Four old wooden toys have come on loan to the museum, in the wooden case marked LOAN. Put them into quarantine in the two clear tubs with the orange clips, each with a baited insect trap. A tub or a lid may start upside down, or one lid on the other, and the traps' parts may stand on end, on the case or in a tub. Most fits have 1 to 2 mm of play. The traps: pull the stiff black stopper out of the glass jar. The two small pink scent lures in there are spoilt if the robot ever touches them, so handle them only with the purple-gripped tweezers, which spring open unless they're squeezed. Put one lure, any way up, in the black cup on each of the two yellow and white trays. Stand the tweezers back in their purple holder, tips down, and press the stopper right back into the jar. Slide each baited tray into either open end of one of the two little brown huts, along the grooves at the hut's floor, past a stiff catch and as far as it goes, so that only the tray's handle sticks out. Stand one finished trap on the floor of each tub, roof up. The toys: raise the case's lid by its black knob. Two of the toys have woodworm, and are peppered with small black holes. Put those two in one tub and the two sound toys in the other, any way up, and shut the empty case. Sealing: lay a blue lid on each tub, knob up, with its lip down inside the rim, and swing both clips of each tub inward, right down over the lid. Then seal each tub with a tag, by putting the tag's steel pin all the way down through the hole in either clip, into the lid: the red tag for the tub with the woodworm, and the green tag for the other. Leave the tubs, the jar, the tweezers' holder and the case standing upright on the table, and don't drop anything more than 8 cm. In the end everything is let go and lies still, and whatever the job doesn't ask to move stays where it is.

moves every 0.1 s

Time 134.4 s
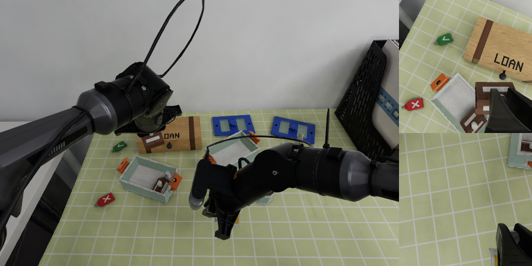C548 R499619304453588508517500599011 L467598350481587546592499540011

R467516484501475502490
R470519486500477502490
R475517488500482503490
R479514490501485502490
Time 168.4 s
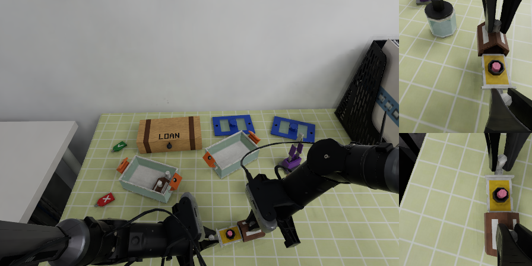C548 R524625299452587489476499597012 L505628293576563518523500403011

L503500501
L503502500
L504502500
L504501500
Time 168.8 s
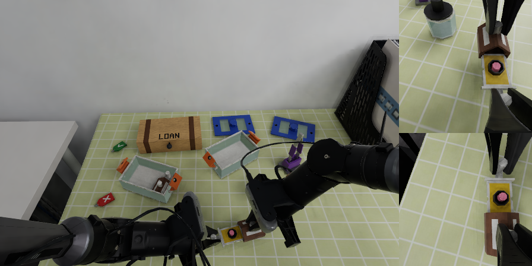C548 R524625299452587489476499597012 L506628294576563517523499403011

L505500501
L505499501
L505499501
L505499501
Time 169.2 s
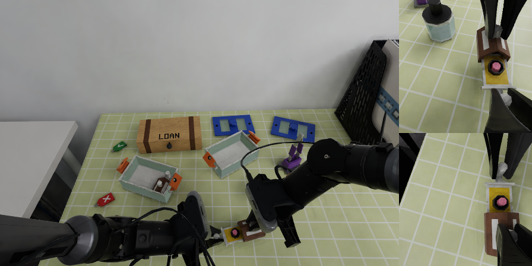C548 R524625299452587489476499597012 L508628294576563517522500402011

L507499502500500499490
L508498502500500498490
L508498502
L508498502500500497490
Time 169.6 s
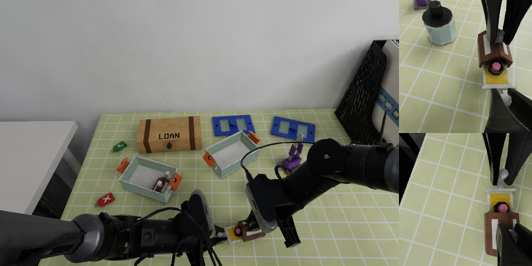C548 R524625299452587489476499597012 L510628295576563517523500403011

L509498502501500497490
L509497501
L510497501
L510497502
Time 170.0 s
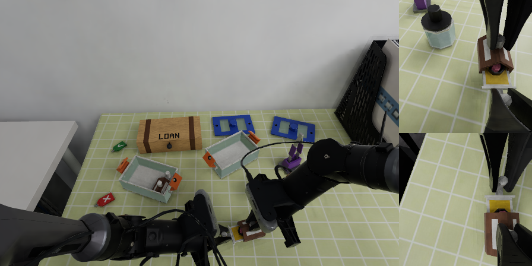C548 R524625299452587489476499597012 L512628295577562518523500403011

L510497502500500497490
L510497502
L510497502
L510497502501501497490
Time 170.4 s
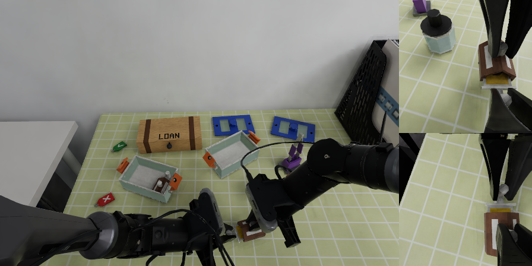C548 R524625299452587489476499597012 L515628296577561518523500403011

L510497502501501497490
L510497502501501497490
L510497501
L507497500
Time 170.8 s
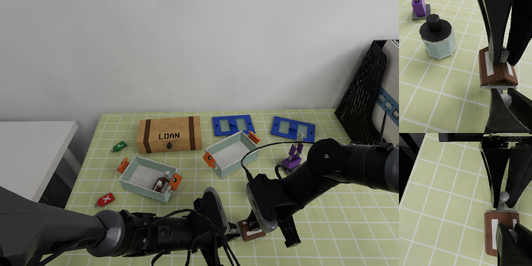C548 R524625299453587489476499597012 L517628296578560518523500403011

L505497500
L504497499
L504497499
L504497499
L504497499
L503497499
L503497499
L503497499
L500500500500500500490
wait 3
L500500500500500500519
L500500500500500500519
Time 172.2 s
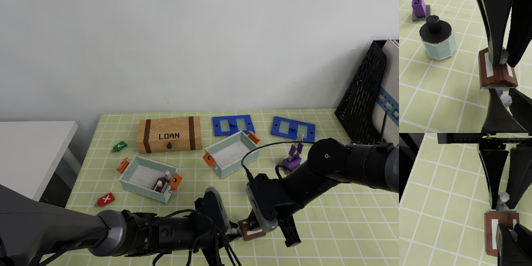C548 R524625299452587489477499597012 L518628296578560518523500403021

L500500500500500500515
L498501501
L497501501
L497501501
L498501501
R504496507500506500490 L488490498
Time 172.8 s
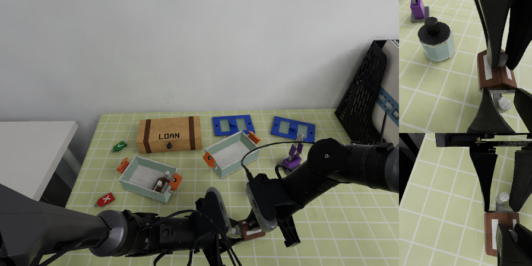C548 R524624299452587489477499597012 L518628296579559518522500403029

R507491514500513500490 L478479495
R507491514500514500490 L478480494
R509490518501517500490 L475479499500497504500
R510490522502519499490 L474477506501494505500
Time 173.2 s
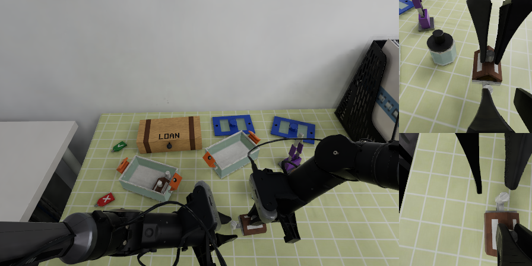C548 R525621301450586494491501600012 L513619296580558519522501403029

R510491522502517499490 L476480508501493504500
R511491523502518499490 L476485518503489504500
R511490524503519499490 L475488529505485504500
R511491523503518499490 L477490531506484504500
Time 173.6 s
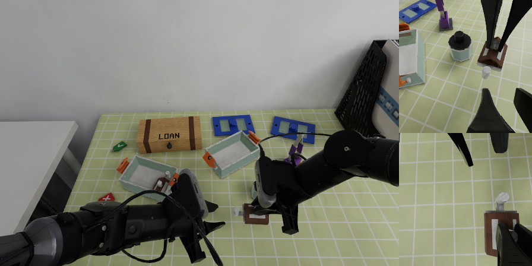C548 R527618306450587503509502600012 L506613301576559529532505405029

R511490524503518499490 L474490534506483503500
R512489525503519499490 L471488536506481503500
R511489523503518499490 L473489532506483503500
R512489525503519499490 L470489531505482504500
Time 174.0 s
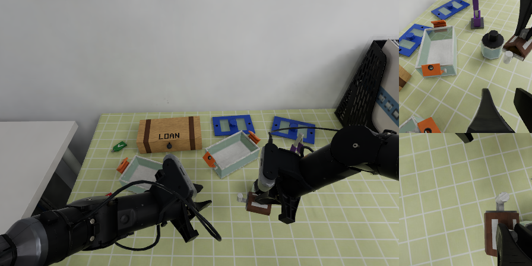C548 R529615311452587512527502596012 L499610311568558545548511413029

R512488528502519498490 L466489530505481504500
R511489527502517498490 L467489527504482504500
R509487532503518499490 L464490525503481504500
R509485536503520499490 L461489524503480504500
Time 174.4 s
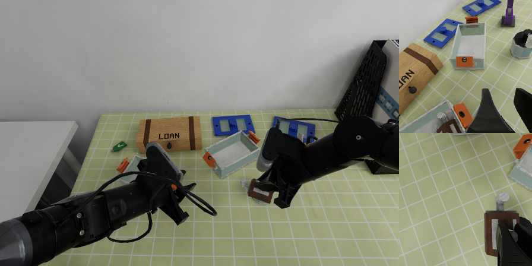C548 R531611318455587520544502590012 L490607319557558559562516424029

R508486535503518499490 L463491520502482504500
R502488539503512499490 L463492516501483504500
R497489542502507499490 L463493513500483504500
R493489545502503499490 L460492512499482504500
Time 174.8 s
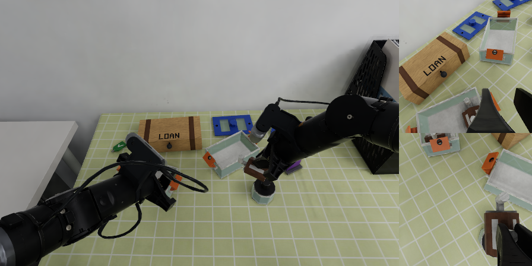C548 R529605329457586527555501584012 L480604324544558568574520436029

R497494531 L471495509499487503500
R494497529501496498490 L469495506498486503500
R489499532501490498490 L464495504497485502500
R486499534501487498490 L461494503497483502500
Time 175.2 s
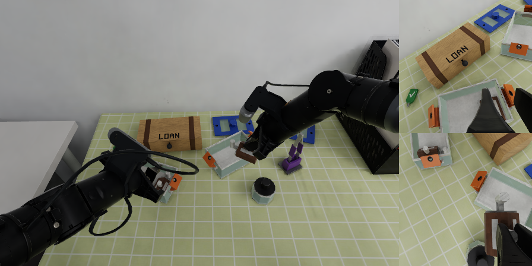C548 R525603339456586525550500587012 L470602327532560573583521447029

R481503534500493498490 L457496498495482502500
R477508533500500498490 L454497494493480502500
R482509526499503498490 L462498493493484502500
R487512516500510499490 L463500487491483500500
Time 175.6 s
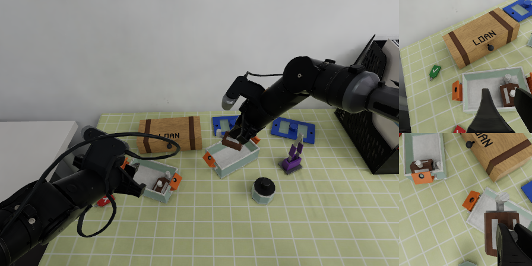C548 R518604348456587523548501588012 L458601326517565574591519463029

R491514509501517499490 L462500481489482498500
R494511507502515500490 L470501483491486498500
R495513507502518500490 L474502476488487496500
R497514506503520500490 L476503470486487494500
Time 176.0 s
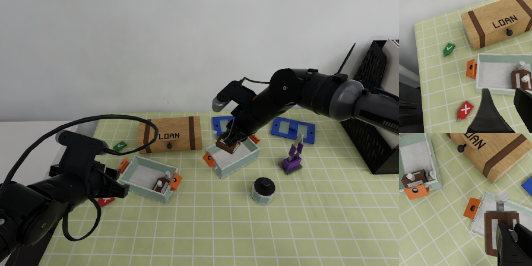C548 R515608348461587529562502578012 L448601321507572569596513476029

R499511506503517500490 L482502475489490495500
R499510505503515500490 L490503472488492494500
R499507506503514500490 L495502472489494493500
R499507505503514500490 L497501471489495492500
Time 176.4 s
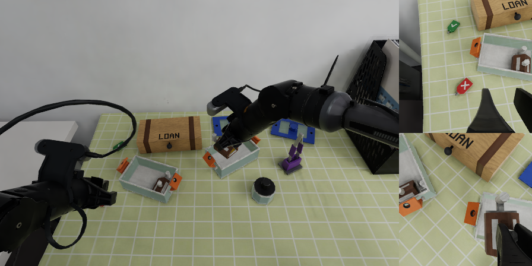C548 R514611348467587536575502566012 L445601313507579561599504485029

R499506505503511500490 L498501476491496493500
R500509505503509500490 L500501484494498496500
R500512505503507499490 L500501491496499498500
R500514505503506499490 L499500495
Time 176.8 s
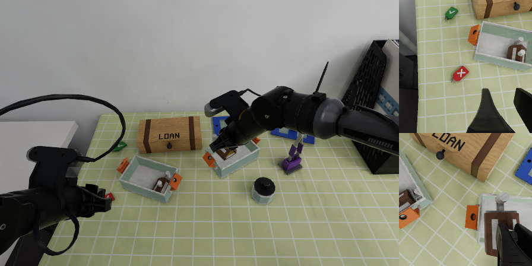C548 R513613348471587540582501558012 L444601309509582557599498487029

R500514505503505499490 L499500496
R500513505503504500490 L500500496
R500512505502504500490 L500500496
R500512505502504500490 L500500497
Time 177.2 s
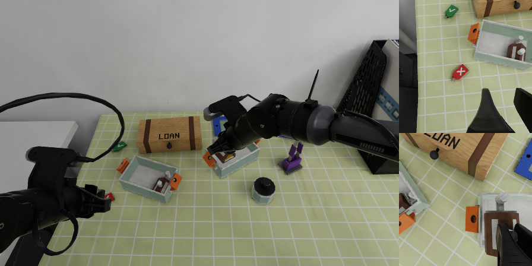C548 R513616348473587541585501553012 L444601308509582556599498487029

R500511505502503499490
R500508504
R500505504
R500504504
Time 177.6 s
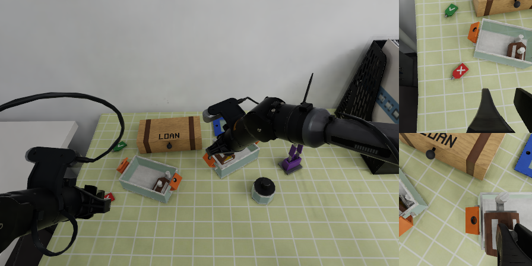C548 R513618348474587542586501550012 L444601308509582556599498487029

R501504504
R501504504
R501503503
R501502502
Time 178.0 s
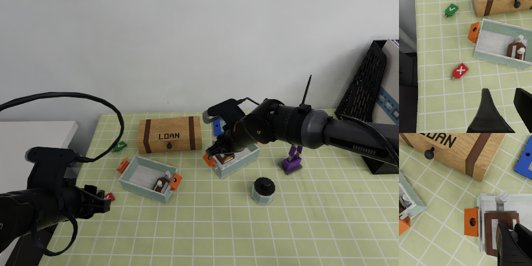C548 R513619349475587543586500551012 L444601308509582556599498487029

hold
hold
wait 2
R501503501
R502505501
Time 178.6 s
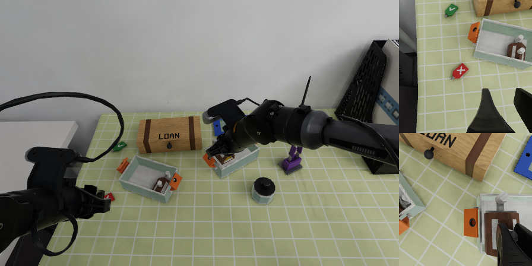C548 R513619349474586543586500551012 L444601308509582556599498487029

R502505501
R501503501
hold
hold
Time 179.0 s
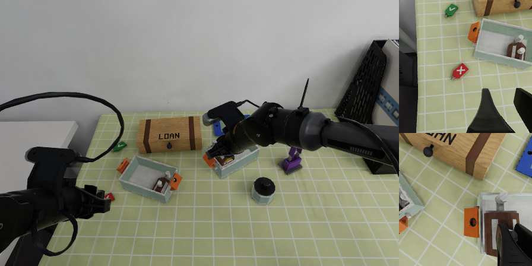C548 R513620349474586543586500551012 L444601308509582556599498487029

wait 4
R502500501501500501490
R502500501
R501503500
R500505500
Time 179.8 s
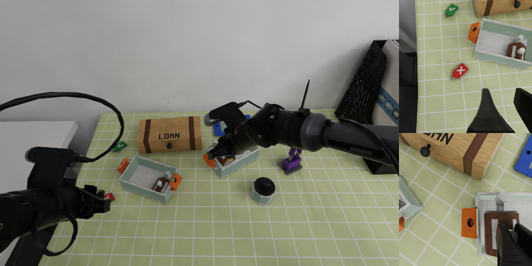C548 R513621349474586544586500551012 L444601308509582556599498487029

R500506500
R500508500
R500509500
R500510500
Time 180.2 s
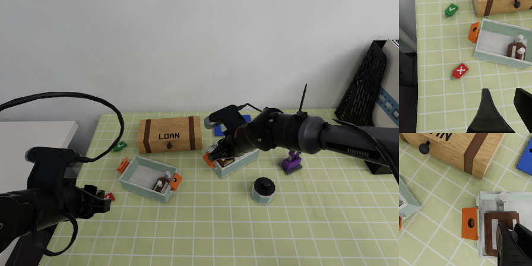C548 R513624349474586544586500552012 L444601308509582556599498487029

R500510500
R500508500
R500508499
R500508499
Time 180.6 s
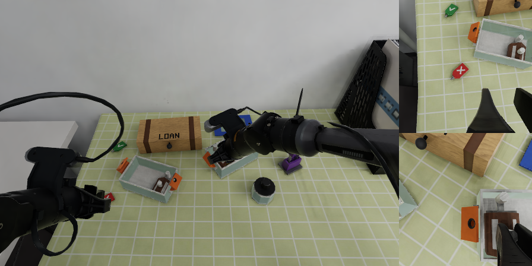C548 R513626349474586544586500552012 L444601308509582556599498487029

R500509500
R500509500
R500509499
R500510499
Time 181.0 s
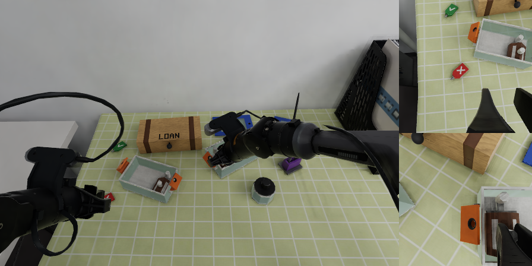C548 R513629349474586544586500552012 L444601308509582556599498487029

R500510499
R500508500
R500507500
R500506500
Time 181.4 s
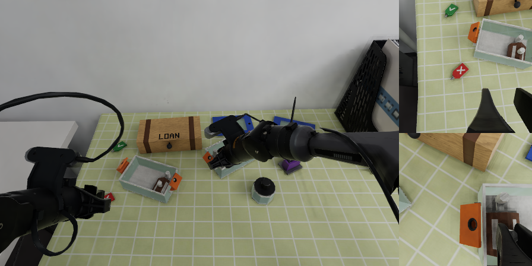C548 R513632349474586544586500552012 L444601308509582556599498487029

R500504499
R500503499
hold
hold
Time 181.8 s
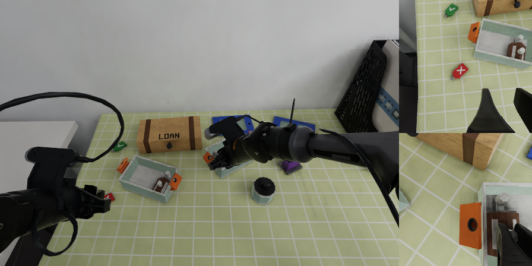C548 R513632349474586544586500552012 L444601308509582556599498487029

hold
R500501499500501500514
R500501499500500500510
R500500499500500500507
hold
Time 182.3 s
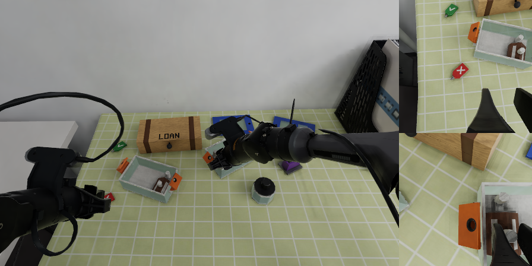C548 R514633349474586545586500551021 L444601308509582556599498487029

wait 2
R501487496 L507505512
R502475492 L514509524499498500500
R504469491 L517509530499497500500
R509466487 L519510535499496500508
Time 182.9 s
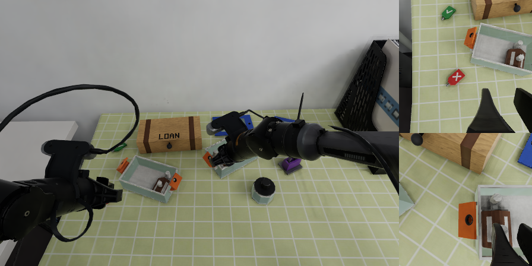C548 R515626348474585546586499551021 L448604314507583555599498490031

R514466485499502499500 L521511537499496500508
R517467484 L521512536499497500500
R525476481499505500500 L521512535499497499500
R533484478499506500500 L521511534500497499500
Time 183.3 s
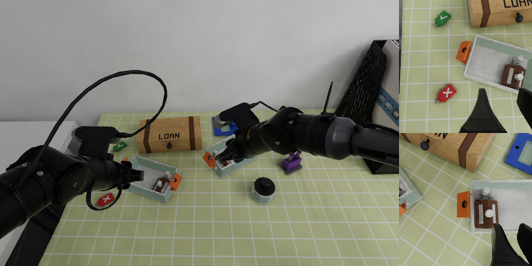C548 R520616343475585546587499549021 L454608325504585552600498494037

R539490476499508500500 L521512534499497499500
R532492484500507500500 L517510526
R532491485501507500500 L517510525499498500500
R534490484502507500500 L518511527
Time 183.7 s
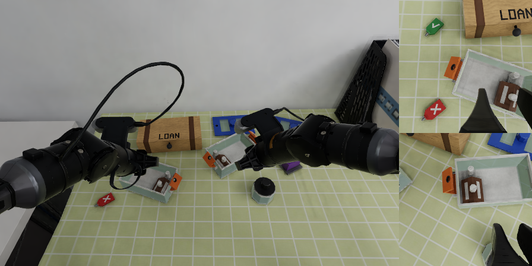C548 R530614336478586547590499543021 L459611334503586551600498498037

R538489481502508500500 L520512531499498500500
R530490487502507501500 L516510524
R530490487502507501500 L517510524499498499500
R534490484501507501500 L518512526498498500500
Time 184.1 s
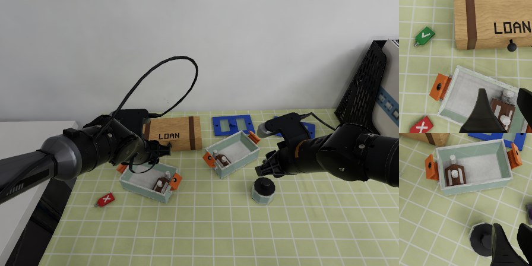C548 R541612330481585550593499536021 L465614343502586550600498500037

R539490481501508500500 L521514530498498500500
R531492485501506500500 L515512522
R531493483500507500500 L514513521497498501500
R535493481500507499500 L515514523496497501500
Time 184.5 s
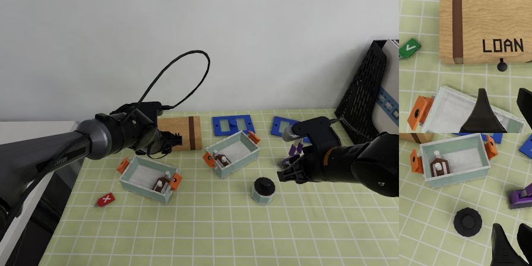C548 R551609325484583553596500529021 L470617352501587550600497503037

R540493478500508499500 L518515527496497501500
R532495482499507499500 L514513520497497501500
R532495481499506500500 L508509509497498500500
R534494479499507500500 L503506501
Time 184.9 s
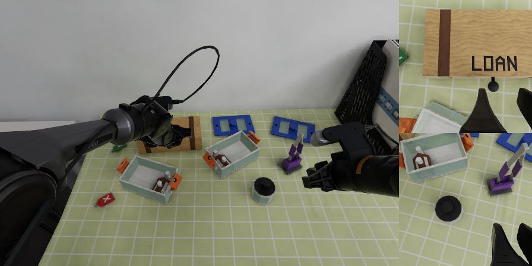C548 R562606319488582556598499522021 L474620359499588548600498505037

R537494477499507500500 L501505498
R530496481499506500500 L501505497
R526497483499505500500 L500505497
R522497484499504500500 L500504497
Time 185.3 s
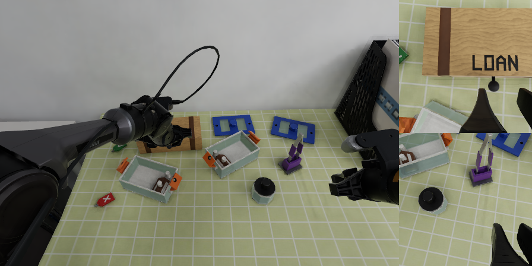C548 R572604314492582557599499515021 L474621359499588547600498506037

R520497485498504500500 L501503498
R517498487498503500500 L501502499
R513498489498503501500
R510499490
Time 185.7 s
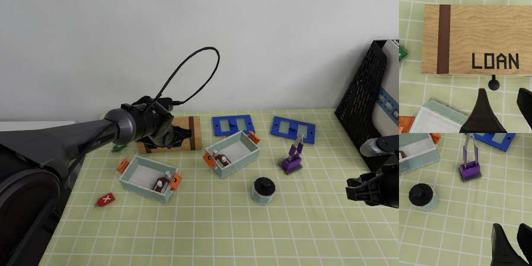C548 R577603311494582557599499511021 L474621359499588547600498506037

R509499491
R508500492499501500500
R507500492
R507500492499502500500
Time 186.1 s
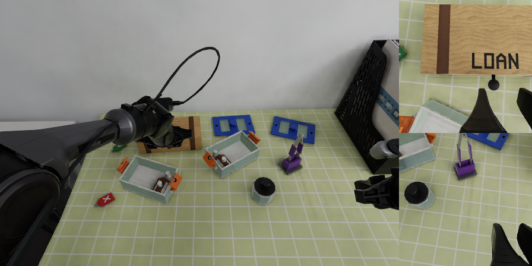C548 R580602309495581558600499510021 L474621359499588547600498506037

R505500493
R503500495
R501500496
R500501496
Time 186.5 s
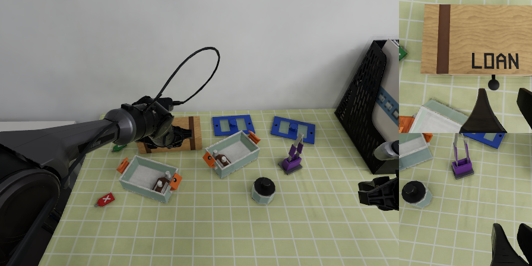C548 R581602308496582558600499509021 L474621359499588547600498506037

R500500497
R500500497
R500500498
R499500499
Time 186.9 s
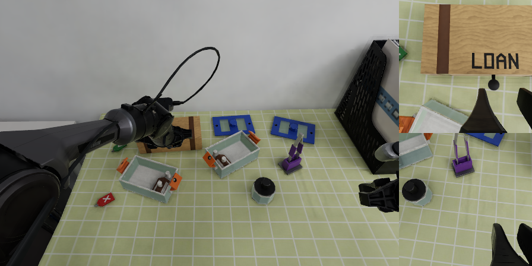C548 R581603308496582557600499509021 L474621359499588547600498506037

hold
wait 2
L499507503
L499512505
L499515507
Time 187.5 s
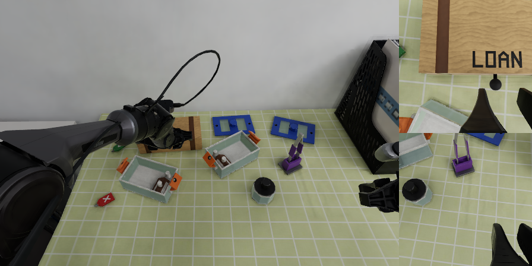C548 R581603308496582557600499509021 L474624358498589545600499506037

L500513508
L500508508
L499506508
L498506508
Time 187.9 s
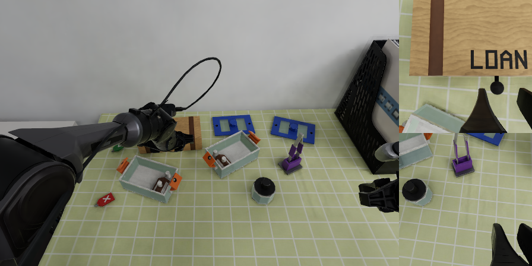C548 R581603308496582557600500508021 L475628359499590545600499505037

L498506508
L498506509
L498505508
L498503507
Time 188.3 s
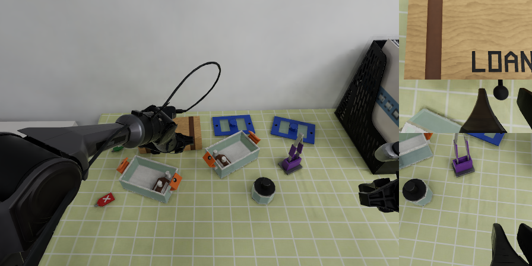C548 R581603308495582557600500508021 L475630360498590544600499505037

L498500506
L498498506
L498498505
L499498505
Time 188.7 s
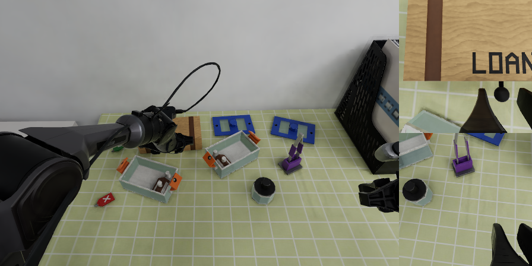C548 R581603308495582557600500508021 L475630361499589545600499505037

L499498505
L499498504
L499499503
hold
